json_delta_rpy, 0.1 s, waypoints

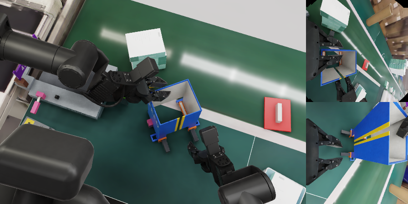R 348 -281 65, 45 38 -81, 65 -76 0, 42. L 440 -117 204, 46 -55 -70, -77 -64 0, 28. Camera 51 -217 1200, 32 11 -94, 34 -94 0

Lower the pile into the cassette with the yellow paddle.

{"right": {"position": {"x": 7.5, "y": -8.1, "z": 38.8}, "rotation": {"roll": -4.0, "pitch": 1.7, "yaw": 4.5}}, "left": {"position": {"x": -4.7, "y": 8.7, "z": 15.9}, "rotation": {"roll": 0.1, "pitch": 0.6, "yaw": -0.4}, "grip": 0.27}}
